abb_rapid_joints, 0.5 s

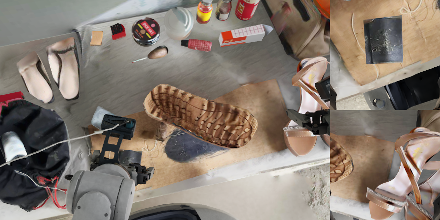R joints -119 -76 126 -133 -51 -30 64, 350 -342 179, 76 22 -61, 29 -96 1, 126. L joints 107 -93 -61 -119 99 3 -85, 292 74 71, 33 -11 -94, -33 -94 0, 126. Camera 166 3 956, 26 -5 -96, -17 -99 0
T_ROB_R: MoveAbsJ [-119.3,-75.8,125.6,-133.1,-50.5,-30.0,64.4], vmax, fine, tool0;
T_ROB_R: g_MoveTo 126.2;
T_ROB_L: MoveAbsJ [107.2,-93.1,-60.8,-119.0,98.9,3.4,-85.3], vmax, fine, tool0;
T_ROB_L: g_MoveTo 126.2;

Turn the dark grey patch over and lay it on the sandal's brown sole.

T_ROB_L: MoveAbsJ [107.3,-92.8,-61.6,-115.0,98.0,2.9,-81.0], vmax, fine, tool0;
T_ROB_L: g_MoveTo 91.5;
